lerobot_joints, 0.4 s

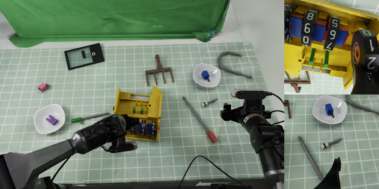R joints -6 56 -40 -5 37 0, 272 -331 203, 66 -11 -74, -4 -99 11, 77. L joints -55 88 -60 22 55 108, 239 78 126, 36 0 -93, -12 99 -4, 16. Camera -1 -1 860, 44 0 -90, 0 -100 0
{"right_j1.pos": -5.6, "right_j2.pos": 56.1, "right_j3.pos": -40.2, "right_j4.pos": -4.9, "right_j5.pos": 36.7, "right_j6.pos": 0.3, "right_grip.pos": 77, "left_j1.pos": -54.9, "left_j2.pos": 87.7, "left_j3.pos": -60.0, "left_j4.pos": 22.1, "left_j5.pos": 54.7, "left_j6.pos": 107.8, "left_grip.pos": 16}

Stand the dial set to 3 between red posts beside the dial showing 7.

{"right_j1.pos": -6.6, "right_j2.pos": 55.2, "right_j3.pos": -41.1, "right_j4.pos": -0.9, "right_j5.pos": 41.1, "right_j6.pos": 0.7, "right_grip.pos": 77, "left_j1.pos": -55.7, "left_j2.pos": 86.9, "left_j3.pos": -56.1, "left_j4.pos": 28.2, "left_j5.pos": 49.2, "left_j6.pos": 110.3, "left_grip.pos": 0}
